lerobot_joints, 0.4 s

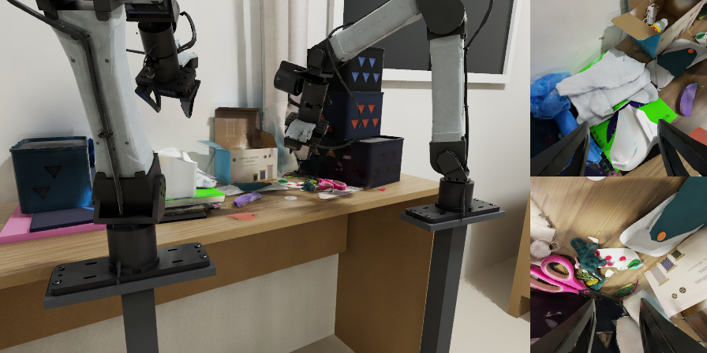R joints 35 97 70 -45 13 -106, 324 -129 102, 38 -2 -93, 61 76 24, 45. L joints -21 67 62 -45 0 15, 302 198 218, 60 -21 -77, -52 -84 -17, 67. Camera -485 322 251, 89 -38 -23, -40 -92 0
{"right_j1.pos": 35.2, "right_j2.pos": 96.9, "right_j3.pos": 69.6, "right_j4.pos": -44.9, "right_j5.pos": 13.1, "right_j6.pos": -105.9, "right_grip.pos": 46, "left_j1.pos": -20.7, "left_j2.pos": 67.5, "left_j3.pos": 62.0, "left_j4.pos": -45.1, "left_j5.pos": -0.4, "left_j6.pos": 14.9, "left_grip.pos": 69}

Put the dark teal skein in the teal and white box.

{"right_j1.pos": 35.8, "right_j2.pos": 102.0, "right_j3.pos": 67.9, "right_j4.pos": -43.0, "right_j5.pos": 13.8, "right_j6.pos": -109.3, "right_grip.pos": 46, "left_j1.pos": -20.7, "left_j2.pos": 67.5, "left_j3.pos": 62.0, "left_j4.pos": -45.1, "left_j5.pos": -0.4, "left_j6.pos": 14.9, "left_grip.pos": 69}
